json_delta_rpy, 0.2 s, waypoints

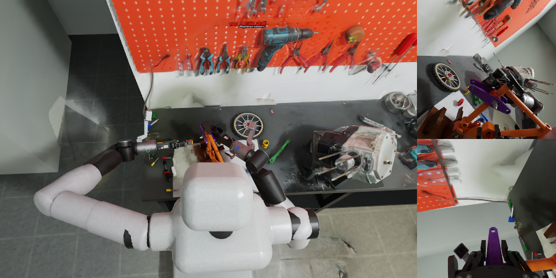R 439 5 197, 69 69 -23, -23 -9 -97, 25. L 387 96 182, 13 -98 -12, -57 -18 80, 21. Camera -117 42 1152, 47 -3 -88, -5 -100 1

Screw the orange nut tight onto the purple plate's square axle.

{"right": {"position": {"x": 0.1, "y": -0.1, "z": 0.0}, "grip": 0.00}, "left": {"position": {"x": 1.9, "y": -15.2, "z": 9.9}, "rotation": {"roll": -5.6, "pitch": 4.7, "yaw": 5.3}, "grip": 0.09}}
